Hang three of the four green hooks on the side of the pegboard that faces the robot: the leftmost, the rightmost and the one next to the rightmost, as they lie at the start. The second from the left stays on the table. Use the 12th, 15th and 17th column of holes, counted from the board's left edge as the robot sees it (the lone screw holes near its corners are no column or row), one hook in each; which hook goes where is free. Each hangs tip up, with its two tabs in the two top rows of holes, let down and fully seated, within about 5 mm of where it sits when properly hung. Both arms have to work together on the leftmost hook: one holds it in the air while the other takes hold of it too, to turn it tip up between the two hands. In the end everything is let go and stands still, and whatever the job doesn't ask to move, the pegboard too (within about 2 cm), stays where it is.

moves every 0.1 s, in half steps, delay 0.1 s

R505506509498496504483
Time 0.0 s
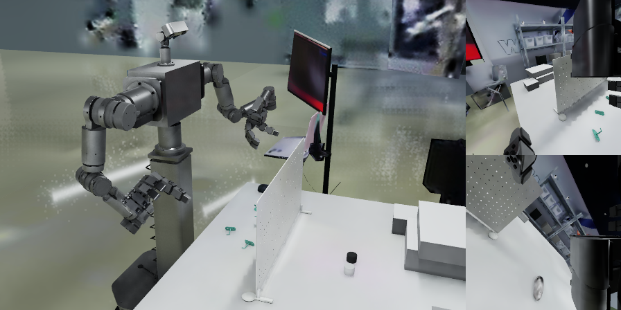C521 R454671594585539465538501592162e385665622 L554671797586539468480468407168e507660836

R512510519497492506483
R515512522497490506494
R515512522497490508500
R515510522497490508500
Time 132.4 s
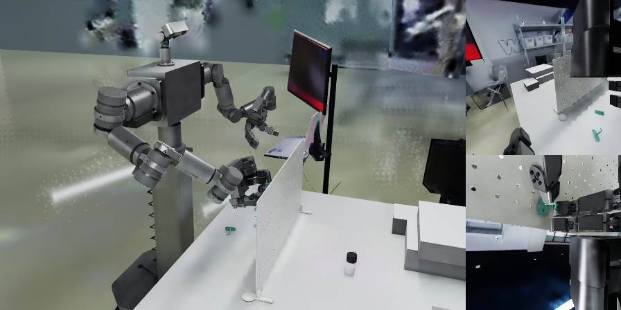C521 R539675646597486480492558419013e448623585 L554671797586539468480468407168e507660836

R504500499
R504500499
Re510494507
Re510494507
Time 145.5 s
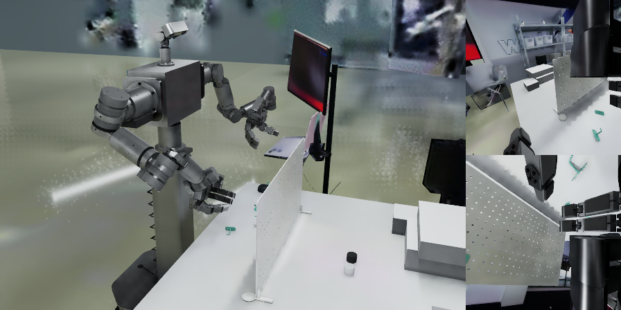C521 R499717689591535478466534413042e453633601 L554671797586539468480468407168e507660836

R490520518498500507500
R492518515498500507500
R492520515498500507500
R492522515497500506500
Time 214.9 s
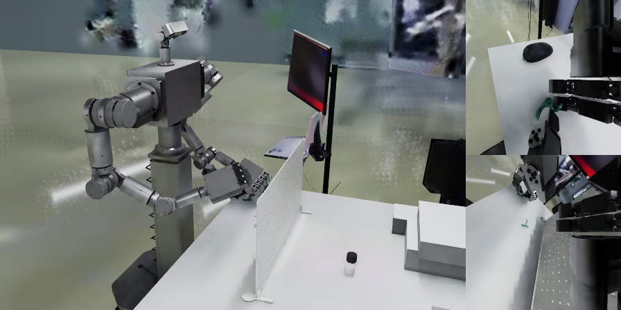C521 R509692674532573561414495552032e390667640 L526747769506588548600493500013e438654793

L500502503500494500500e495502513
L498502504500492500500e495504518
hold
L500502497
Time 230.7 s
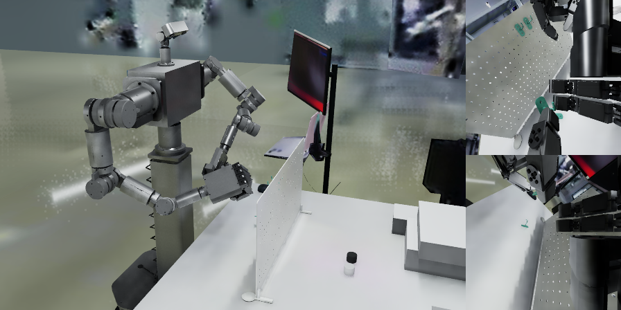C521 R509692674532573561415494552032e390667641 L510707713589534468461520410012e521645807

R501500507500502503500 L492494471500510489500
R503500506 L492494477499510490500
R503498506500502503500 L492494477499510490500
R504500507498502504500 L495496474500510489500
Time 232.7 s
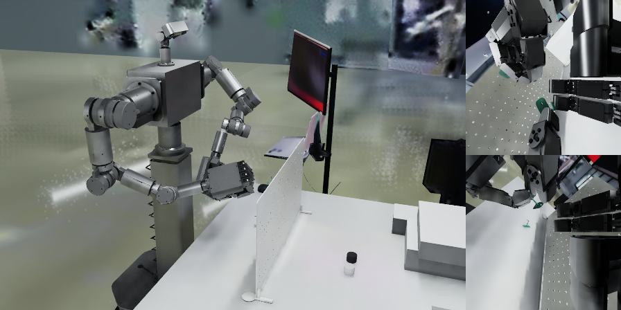C521 R512692679529577557420487558027e389664648 L506704691581508442443533425012e514641787

R501502501 L497498491
R501500501 L499500493499502499500
R500500503 L499500493
L499498493
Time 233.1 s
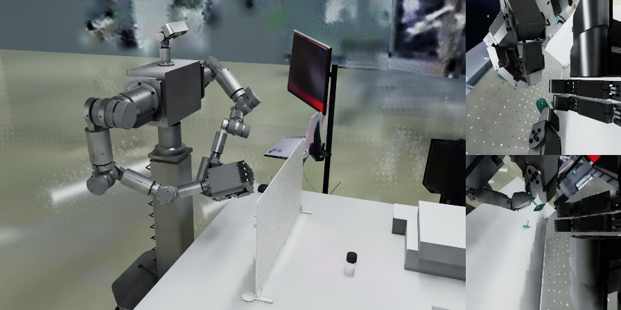C521 R512692679529576557420487558027e389664648 L506704690581507441443534425013e513641786

R501500501 L500498494501502499500
L500500494e489508497
R501500501499502501500 L500500494e490510498
R500500503 L497500497
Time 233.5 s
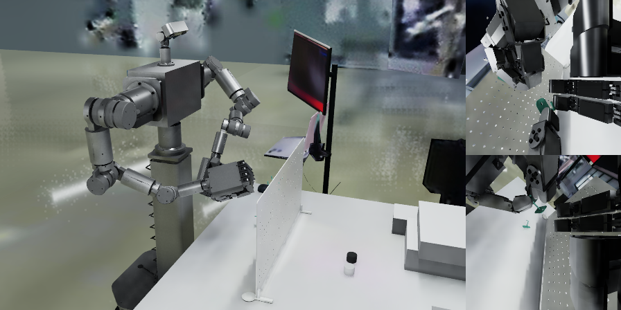C521 R512692679529577557420487559027e389664648 L506703688580506440442535426013e512642785

R501498504501500501495 L497496497496502498500
R501500504500500503495 L499496499493502501500
R501500504 L500498500491500503500
R503500506499502501500 L501500501491500503500
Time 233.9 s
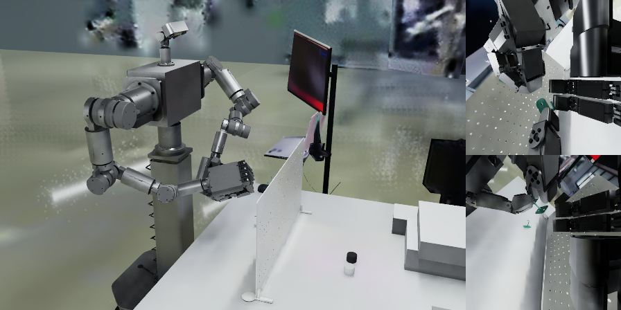C521 R512692680528577557421486559024e388664649 L506702688580504439442532425013e512643787

R504500504500504503500 L499498501491502503500
R504500504 L501498501493500501500
R501500504500502503500 L501498501493500501500
hold
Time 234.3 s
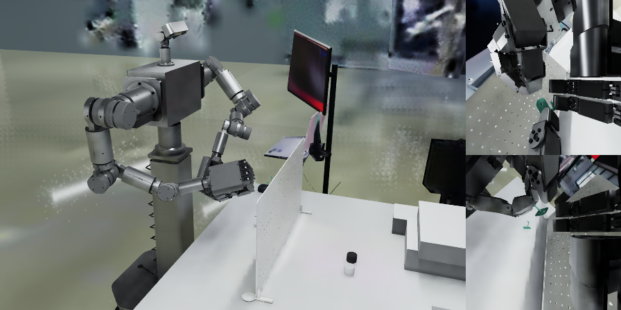C521 R512692682528577557422484560024e389663651 L506702688579501439441526424013e513645790

hold
hold
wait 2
R503504503501498504500
R507508504504494504500
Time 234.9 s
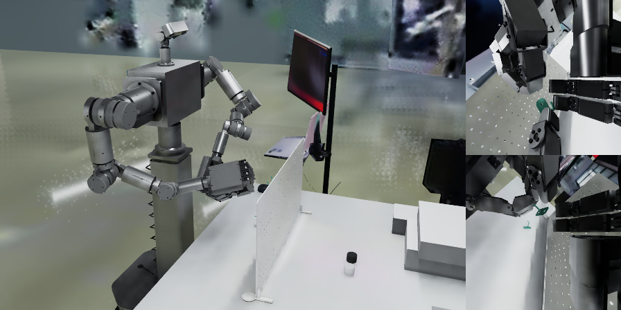C521 R512692682526578557422482560024e389663650 L506702688579501439441525423013e513645791

R507508504504494504500
R506508503504494504500
R504506504504494504500
R506506503503496506500
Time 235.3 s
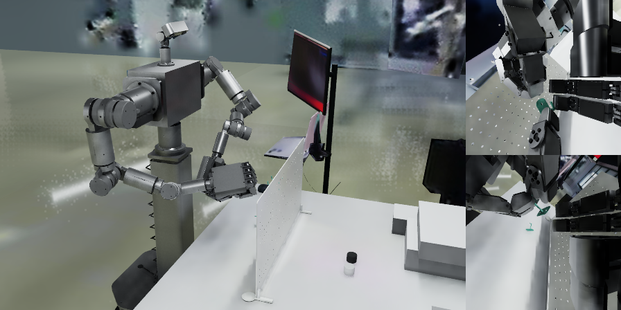C521 R514694683521576561420477555024e391665647 L506702688579501439441525423013e513645791

R506506503503496503500
R504504502503496503500
R504504502
R504502502501498501500
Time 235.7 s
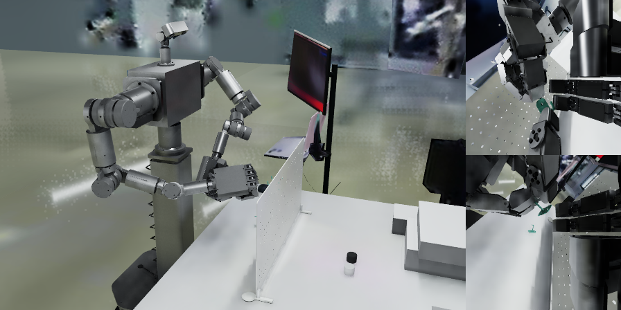C521 R515695683517576563419474553024e392666645 L506702688579501439441525423013e513645791

R503502503
R501504501
R500504503
R500504503
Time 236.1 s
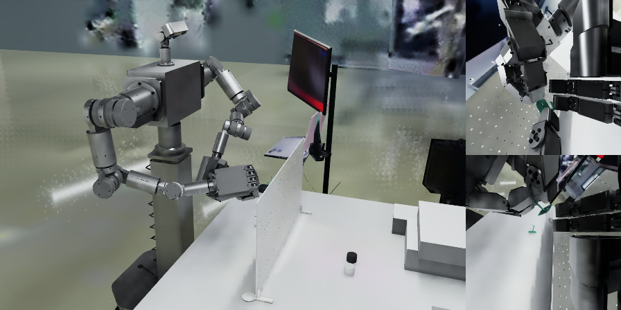C521 R515696684516575564419473552024e393666644 L506702688579501439441525423013e513645791

R500504503
R501504504
R503504503
hold
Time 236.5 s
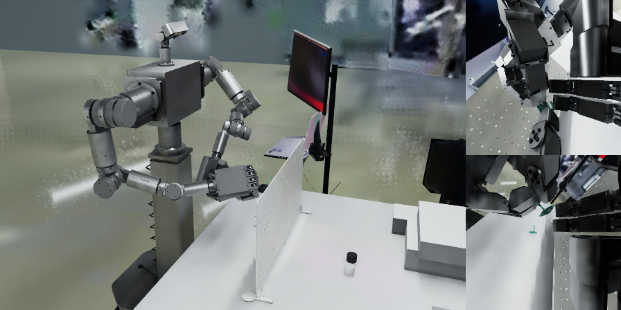C521 R515697685516575564419473552024e393666645 L506702688579501439441525423013e513645791

hold
R500502503
R500504503
hold
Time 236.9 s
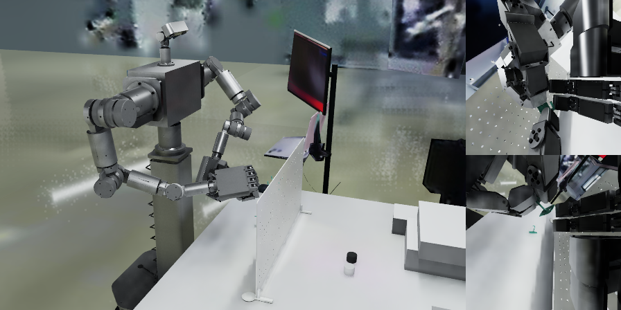C521 R515697686516575564419473552024e394666645 L506702688579501439441525423013e513645791

hold
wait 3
R503502500
R503504500
R503504500
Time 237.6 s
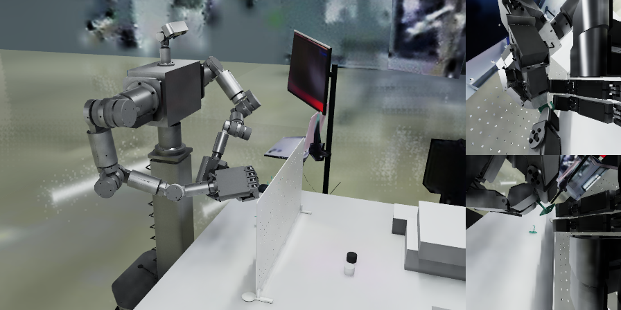C521 R515697686516575564419473552024e394666645 L506702688579501439441525423013e513645791

hold
R500502500
R500504500
R500504500
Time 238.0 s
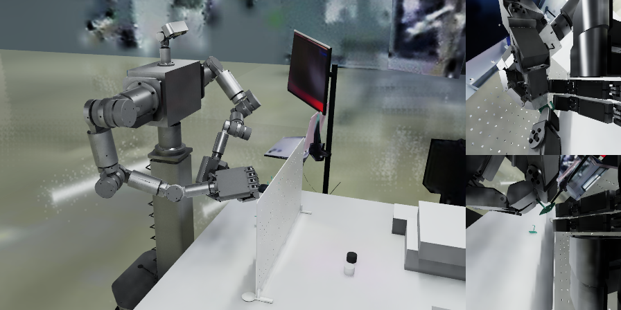C521 R515698686516575564419473552024e395666646 L506702688579501439441525423013e513645791

R500506500
hold
hold
hold
